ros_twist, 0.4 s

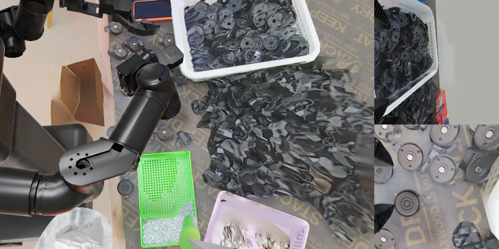R 403 42 32, 0 0 -100, 58 -82 0, 56. L 475 228 209, 95 -14 -26, -14 -99 0, 94. Camera 482 -417 1071, 3 35 -93, 100 -7 0

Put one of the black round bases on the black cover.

right_twist: {linear: {x: -0.036, y: 0.008, z: -0.012}, angular: {x: 0.01, y: 0.00, z: 0.05}}
right_gripper: {position: 0.057}
left_twist: {linear: {x: 0.000, y: 0.000, z: 0.000}, angular: {x: 0.00, y: 0.00, z: 0.00}}
left_gripper: {position: 0.094}
